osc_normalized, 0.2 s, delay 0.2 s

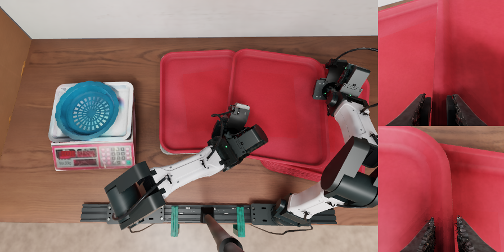R 449 -424 134, 66 -21 -73, -15 -98 14, 15. L 310 -68 161, 82 -4 -57, -17 -97 -19, 13. Camera 32 45 916, 31 2 -95, 1 -100 -2

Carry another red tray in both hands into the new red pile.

[-0.064, -0.176, -0.005, -0.001, 0.002, -0.031, 1.00, -0.020, -0.159, -0.005, 0.001, 0.003, -0.025, 1.00]
